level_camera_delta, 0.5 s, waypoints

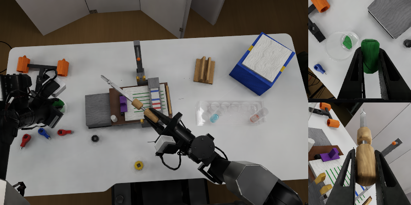R -12 685 178, -78 -5 62, 51 -63 59, 22. L -292 683 206, 14 88 45, 78 18 -60, 22. Camera 895, 0 95 30, 100 0 0

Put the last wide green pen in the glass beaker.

R484525490465548536478 L431528544486433482479
